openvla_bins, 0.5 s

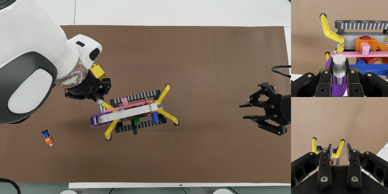R 328 47 485, -33 14 93, 24 97 -6, 35. L -158 0 495, 7 34 94, 98 -22 0, 20. Camera 748, 0 -11 -99

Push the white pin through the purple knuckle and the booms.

128 128 128 128 128 128 103 134 138 126 129 123 137 0
